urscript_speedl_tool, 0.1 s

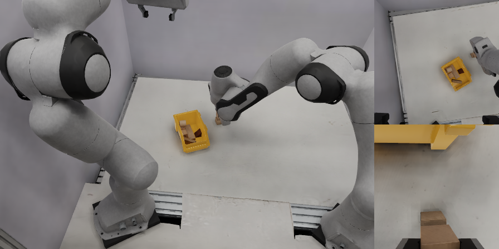R 145 920 907, 4 98 19, -25 -17 95, 30. L -96 431 876, 1 100 0, 97 -1 -26, 78. Camera 993, 0 74 67, 100 0 0

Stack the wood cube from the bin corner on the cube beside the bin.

speedl(in_tool([0.001, 0.001, 0.007, 0.00, 0.00, 0.00]), a=5) # right
rq_move(189) # right
speedl(in_tool([0.000, 0.000, 0.000, 0.00, 0.00, 0.00]), a=5) # left
rq_move(1) # left
